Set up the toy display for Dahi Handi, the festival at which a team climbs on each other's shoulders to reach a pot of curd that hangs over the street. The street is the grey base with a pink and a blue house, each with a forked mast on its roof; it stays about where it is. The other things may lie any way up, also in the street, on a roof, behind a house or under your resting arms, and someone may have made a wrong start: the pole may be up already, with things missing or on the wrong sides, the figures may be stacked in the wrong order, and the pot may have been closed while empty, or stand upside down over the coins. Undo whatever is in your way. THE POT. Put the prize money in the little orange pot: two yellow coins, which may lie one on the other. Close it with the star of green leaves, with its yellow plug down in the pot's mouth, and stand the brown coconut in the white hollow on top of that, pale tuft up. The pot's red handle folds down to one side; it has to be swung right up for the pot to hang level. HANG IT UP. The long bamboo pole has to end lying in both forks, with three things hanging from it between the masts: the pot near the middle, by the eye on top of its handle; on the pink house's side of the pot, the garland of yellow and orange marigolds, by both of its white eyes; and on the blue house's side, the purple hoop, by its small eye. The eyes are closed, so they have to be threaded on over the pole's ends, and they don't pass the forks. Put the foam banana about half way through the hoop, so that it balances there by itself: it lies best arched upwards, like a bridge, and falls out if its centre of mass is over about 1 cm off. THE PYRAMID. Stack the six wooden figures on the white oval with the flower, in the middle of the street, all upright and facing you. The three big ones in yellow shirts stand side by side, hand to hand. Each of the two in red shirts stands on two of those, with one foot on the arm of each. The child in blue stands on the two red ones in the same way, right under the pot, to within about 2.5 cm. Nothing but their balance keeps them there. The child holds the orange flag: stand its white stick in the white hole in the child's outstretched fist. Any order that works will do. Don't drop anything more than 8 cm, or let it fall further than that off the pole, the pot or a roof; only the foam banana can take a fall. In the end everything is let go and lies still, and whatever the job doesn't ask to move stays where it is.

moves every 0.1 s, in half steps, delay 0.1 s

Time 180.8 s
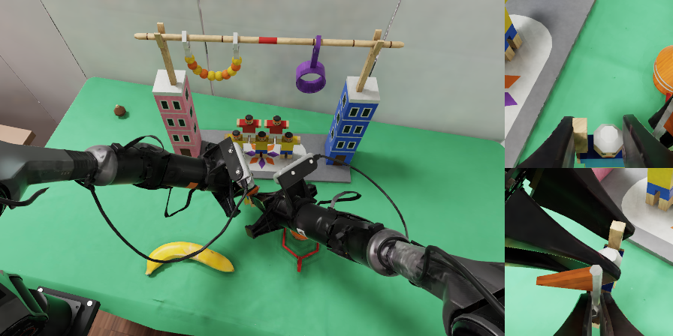C559 R496653326442560555578521559004 L496658336575562524532498405026

R504520491495500495497 L504492499
R504520491495498495497 L504492499
R504520489495498495497 L504494499
R506512490495500497497 L504494499
R506506490495500497497 L504494499
R506506490495500495497 L504494499
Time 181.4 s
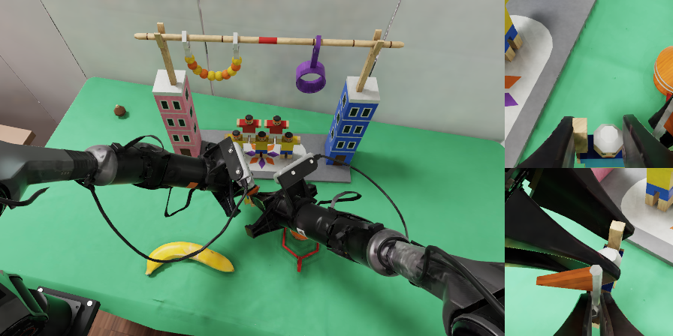C559 R496653326442560555578521559004 L496658336575562524532498405026

R506508492495498495497 L502496500
R505510493495498495497
R505510493
R505510493
R503510493
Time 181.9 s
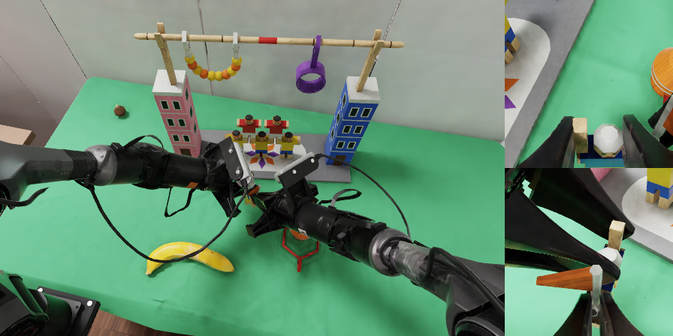C559 R496653325442561554578522559004 L496658336575562523531497405026

R503510493
R503510493
R505500495
R505492495
R506488490
R509488486 L498502502
